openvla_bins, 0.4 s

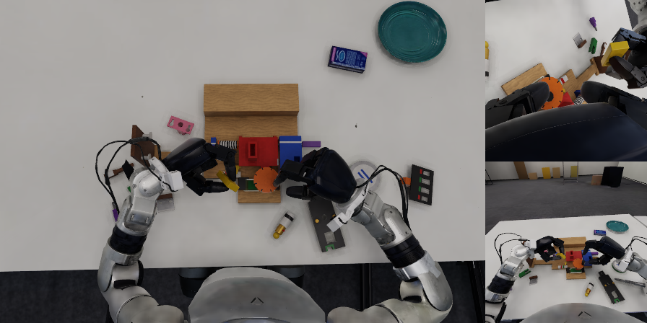R 81 45 677, -77 21 60, -60 -55 -58, 33, tips -20 59 120, -21 107 119, -53 46 56. L -26 39 674, 77 58 28, 61 -79 -7, 11, tips 5 75 121, 11 101 120, 51 52 62. Camera 832, 0 -22 -98

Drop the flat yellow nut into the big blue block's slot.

128 128 127 128 127 128 109 128 128 128 128 128 128 128 128 128 167 132 151 130 129 147 0 128 128 128 128 128 128 128 128 128
